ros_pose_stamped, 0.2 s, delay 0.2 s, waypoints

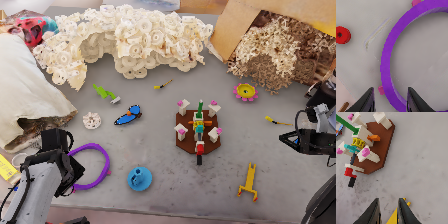R 341 -315 170, 47 63 -61, 37 -77 -51, 19. L 168 337 58, 18 27 -94, 87 -50 2, 34. Camera -66 -12 752, 62 8 -78, 13 -99 0
right_pose: {position: {x: 0.3408, y: -0.3153, z: 0.1705}, orientation: {x: -0.892, y: -0.100, z: -0.301, w: 0.321}}
right_gripper: {position: 0.0190}
left_pose: {position: {x: 0.1682, y: 0.3366, z: 0.0577}, orientation: {x: -0.853, y: -0.494, z: -0.150, w: 0.073}}
left_gripper: {position: 0.0342}

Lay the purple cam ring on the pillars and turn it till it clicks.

right_pose: {position: {x: 0.3244, y: -0.3162, z: 0.1914}, orientation: {x: -0.848, y: -0.197, z: -0.406, w: 0.279}}
right_gripper: {position: 0.0188}
left_pose: {position: {x: 0.1627, y: 0.3407, z: 0.0559}, orientation: {x: -0.849, y: -0.501, z: -0.145, w: 0.090}}
left_gripper: {position: 0.0345}
